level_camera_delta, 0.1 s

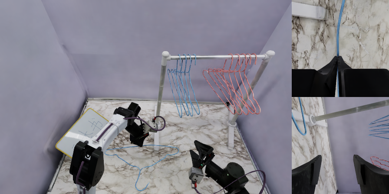R 232 676 317, -68 9 73, 15 -95 26, 63. L -16 762 380, 58 80 -15, 7 -23 -97, 3. Camera 896, 1 72 69, 100 -1 0

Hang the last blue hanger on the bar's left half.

R483537486504476479501 L507486497504517489497
